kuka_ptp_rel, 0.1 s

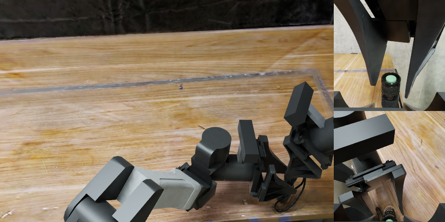R joints -21 100 81 -65 -39 -79, 339 -303 121, 31 56 -77, 87 -50 -1, 47. L joints -47 147 99 46 48 0, 340 -302 64, -10 -100 -2, -99 10 3, 50. Camera -118 0 769, 70 -6 -71, -9 -100 -1

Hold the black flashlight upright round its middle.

R: GRIP(47.7)
L: PTP_REL {A1 0.18, A2 0.30, A3 -0.07, A4 1.09, A5 0.26, A6 -0.49}
L: GRIP(8.3)
